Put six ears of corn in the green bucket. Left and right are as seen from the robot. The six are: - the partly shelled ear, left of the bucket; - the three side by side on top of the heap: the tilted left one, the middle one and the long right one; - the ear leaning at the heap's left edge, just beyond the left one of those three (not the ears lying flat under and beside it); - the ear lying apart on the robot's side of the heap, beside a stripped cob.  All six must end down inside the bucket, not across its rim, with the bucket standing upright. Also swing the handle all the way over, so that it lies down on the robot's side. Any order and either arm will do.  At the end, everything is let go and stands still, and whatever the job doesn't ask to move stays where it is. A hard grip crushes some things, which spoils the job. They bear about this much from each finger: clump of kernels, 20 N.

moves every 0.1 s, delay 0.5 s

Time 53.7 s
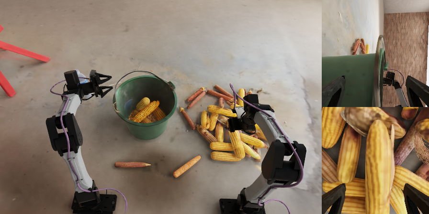C556 R601728361498598518600501506072 L437692414589513543513401503075

R501513507 L529498495501506500500
R501507505 L520498496501504500500
R500506503 L512498496
R500506502500500499492 L506498497500501500495
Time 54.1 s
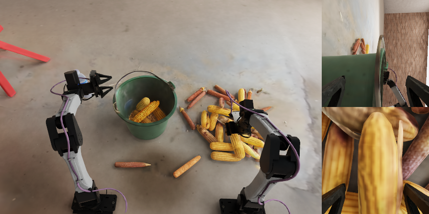C556 R602739363498599517600501506072 L437693414589513543513401504075

R500506502500500500492 L506498497500501500495
R500505501499500500485 L506497497500501500494
R500503501500500499485 L506497497500501500494
R500501501500500499485 L505497497500501500494
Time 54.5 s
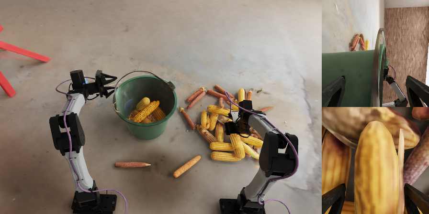C556 R602742365498598519600501506072 L444693413591513539513401503075

R500499501500500499485 L505497497500501500494
R501499501500500500485 L503497498501501500494
R500499500500500500485 L502496498501500500494
R500499500500500500492 L500496499501500500494
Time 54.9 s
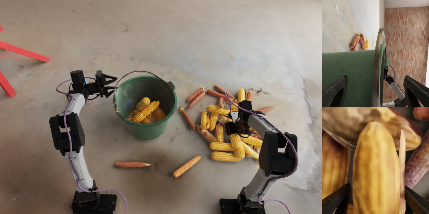C556 R602743366498598519600501506060 L444693413591513538513401503070

R499499500500499500492 L500495499501500500494
R500499500500500500492 L500493500502500500494
L500493500502500500494
L500494500502500500494
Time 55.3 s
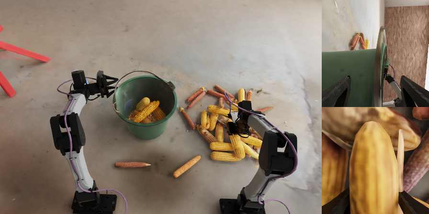C556 R602744366499598519600500506044 L445694413592514538513401504060

L500497500501500500494
L500499500500500500494
L500501500500500500494
L500501500500500500494
